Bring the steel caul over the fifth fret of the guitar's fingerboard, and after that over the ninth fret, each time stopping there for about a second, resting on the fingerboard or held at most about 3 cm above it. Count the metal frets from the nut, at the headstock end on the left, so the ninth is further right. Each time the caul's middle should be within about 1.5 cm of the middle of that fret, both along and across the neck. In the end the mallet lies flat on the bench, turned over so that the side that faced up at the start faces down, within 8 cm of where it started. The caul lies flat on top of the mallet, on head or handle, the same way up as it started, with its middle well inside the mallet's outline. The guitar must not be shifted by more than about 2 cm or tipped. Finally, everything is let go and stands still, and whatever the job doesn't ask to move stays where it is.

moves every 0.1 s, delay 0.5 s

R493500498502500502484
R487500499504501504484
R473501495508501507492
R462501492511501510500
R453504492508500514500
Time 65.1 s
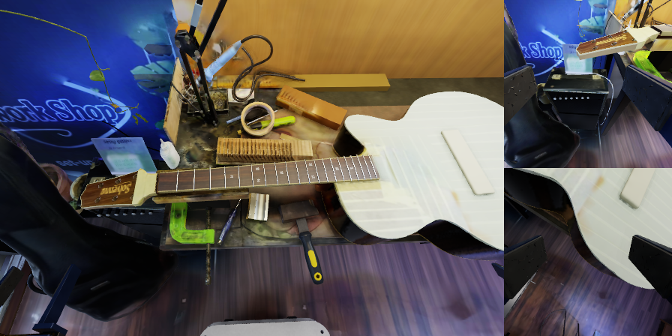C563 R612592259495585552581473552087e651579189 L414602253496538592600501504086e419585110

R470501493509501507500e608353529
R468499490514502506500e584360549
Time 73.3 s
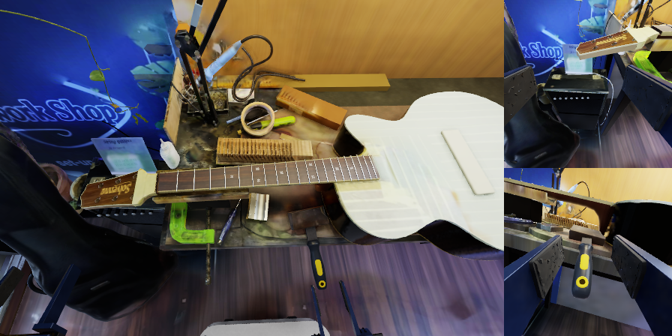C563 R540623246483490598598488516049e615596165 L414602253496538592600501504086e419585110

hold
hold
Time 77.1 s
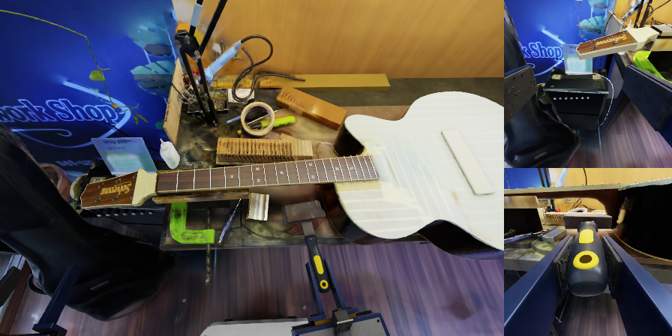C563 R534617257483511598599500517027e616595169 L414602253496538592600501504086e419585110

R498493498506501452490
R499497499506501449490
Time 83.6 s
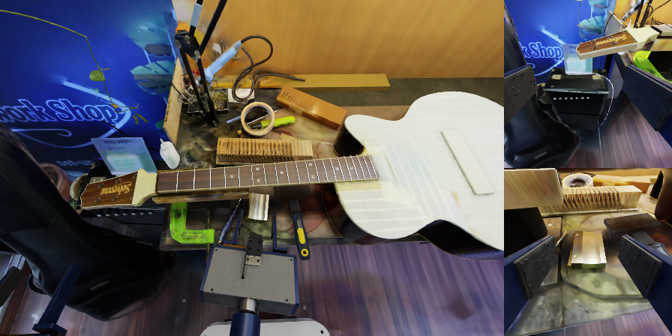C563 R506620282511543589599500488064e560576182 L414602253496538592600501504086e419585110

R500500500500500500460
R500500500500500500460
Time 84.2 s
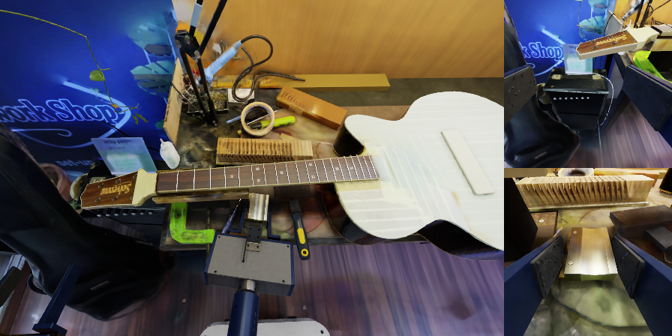C563 R506625288512544589599500487048e558572188 L414602253496538592600501504086e419585110

hold
R500493496
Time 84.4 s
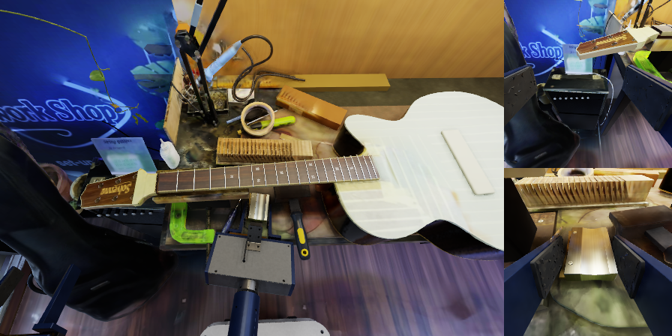C563 R506625288512543589599500487048e558572188 L414602253496538592600501504086e419585110

R500485492
R500475479500496501490
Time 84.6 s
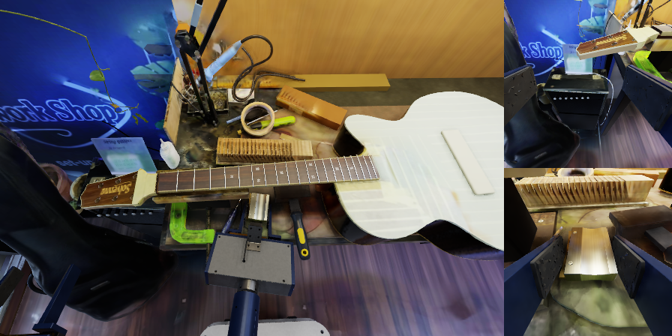C563 R506625288512543589599500487048e558572187 L414602253496538592600501504086e419585110

R501467468500492501490
R498460471500483501490
R493453478500474501490
R490449492501471502490
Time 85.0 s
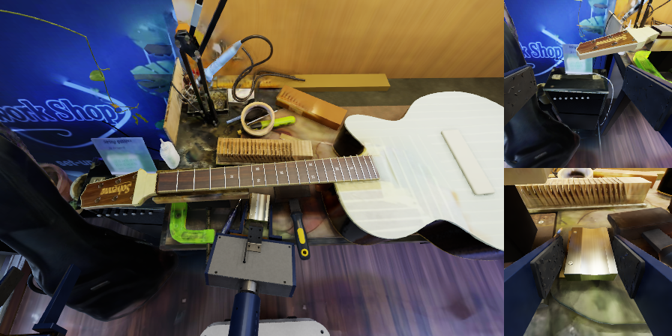C563 R506622286512544589599499487048e560575184 L414602253496538592600501504086e419585110

R487450503501471502490
R487469526501481501490
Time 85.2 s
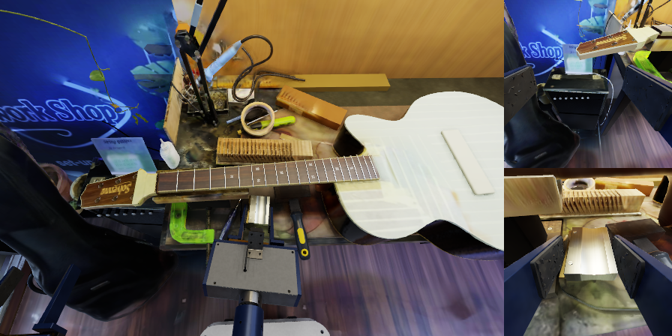C563 R506616282508543590600500492048e564579181 L414602253496538592600501504086e419585110

R488488544501491501490
R490498544500497500490
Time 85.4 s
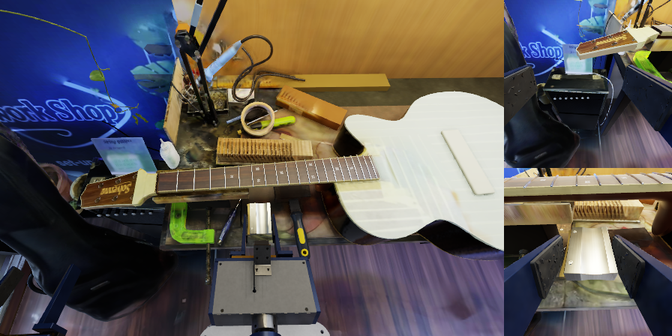C563 R505608276494544590600499507048e572586176 L414602253496538592600501504086e419585110

R492501537
R493500525
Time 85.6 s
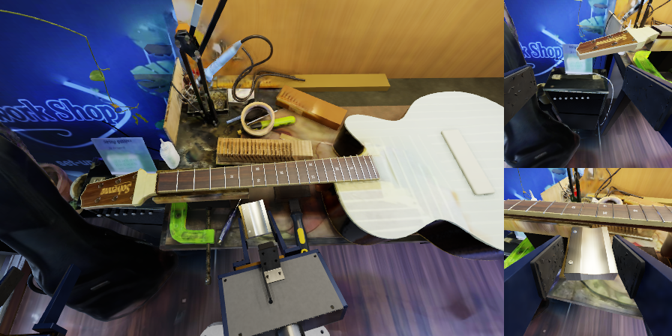C563 R502598275474544586596500529048e582589178 L414602253496538592600501504086e419585110

R495500516
R498500508
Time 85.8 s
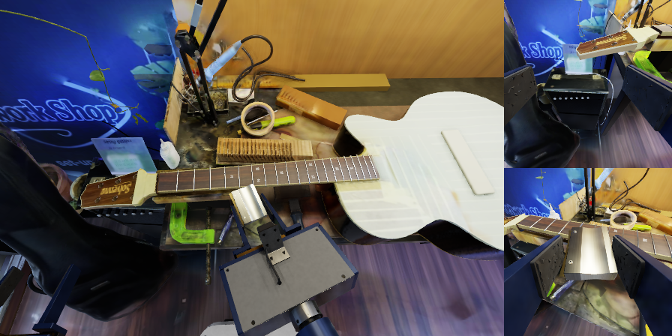C563 R499593281464543583592500540048e586588187 L414602253496538592600501504086e419585110

R499499502
hold
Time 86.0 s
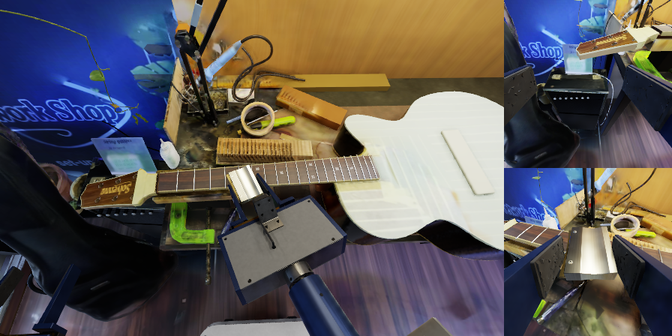C563 R498593290463544582591500541048e585585193 L414602253496538592600501504086e419585110

hold
hold
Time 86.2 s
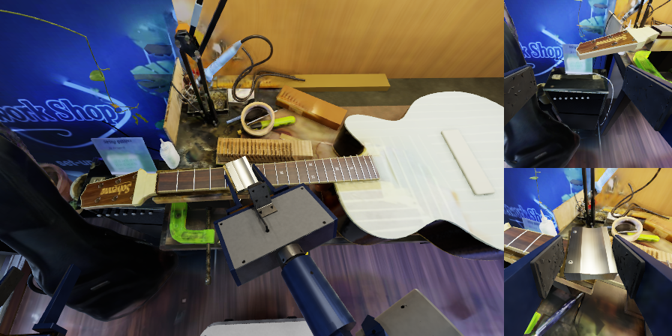C563 R496594294463544582591500541048e584583196 L414602253496538592600501504086e419585110

hold
hold
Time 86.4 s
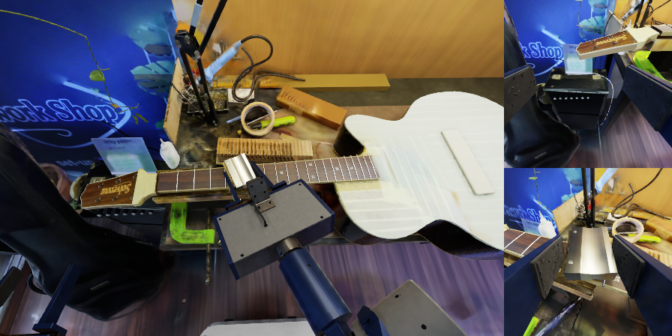C563 R496594296463544582591500541048e583583197 L414602253496538592600501504086e419585110

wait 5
R509500500
R517500501500501500490
R532501502500503500490
R545500502500504500490
R544501502500503500490
R538500502500503500490
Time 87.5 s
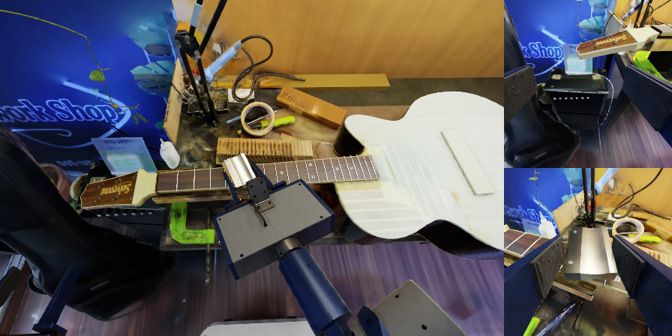C563 R496593295462543582591501542048e584583197 L414602253496538592600501504086e419585110

R527501501
R518501501
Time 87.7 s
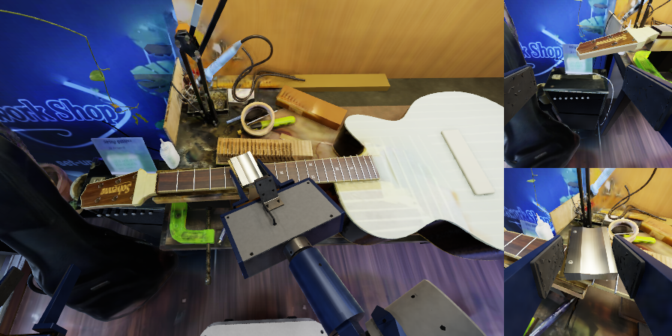C563 R500593296463543582591501541048e587584197 L414602253496538592600501504086e419585110

R508500500e502503495
R502500500e496502495
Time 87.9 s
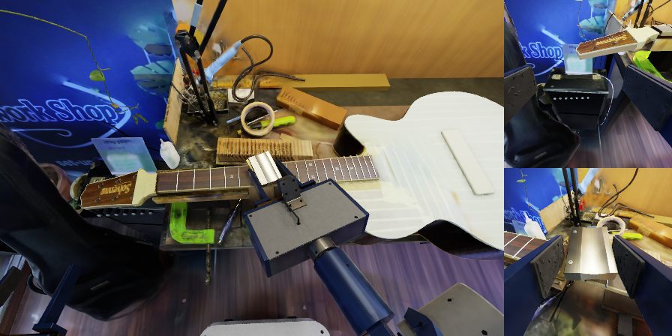C563 R510593297465543583593501538048e593586196 L414602253496538592600501504086e419585110

hold
hold
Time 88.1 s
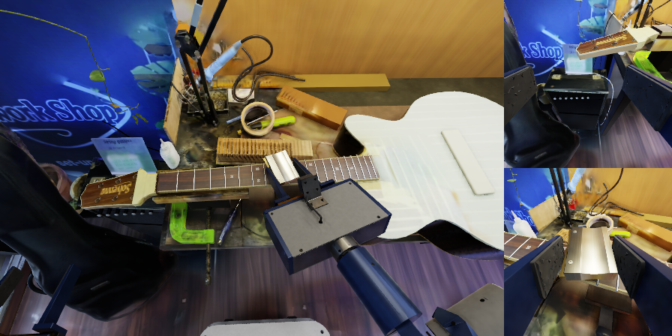C563 R517593297467543584593501536048e598587196 L414602253496538592600501504086e419585110

hold
hold
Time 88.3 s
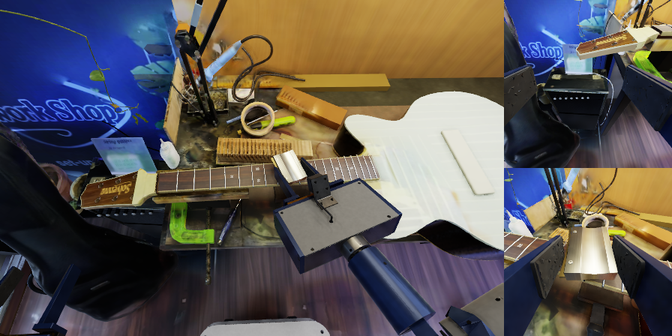C563 R520593298467543584593500536048e601588196 L414602253496538592600501504086e419585110

hold
hold
